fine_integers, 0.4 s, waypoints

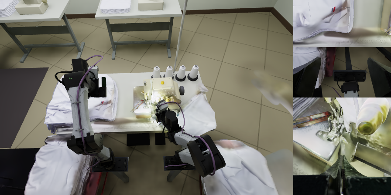R 298 -66 100, 85 48 -21, 49 -87 -2, 0. L 282 251 305, 49 0 -87, 0 -100 0, 87. Camera -195 -23 970, 57 1 -82, -2 -100 -2
29792,-6578,9968,-21418,-5460,-17284,0,28153,25105,30470,30390,19,7913,8700

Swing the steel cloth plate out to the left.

29375,-6446,9203,-21311,-5761,-17127,0,28139,25098,30472,30388,18,7909,8700
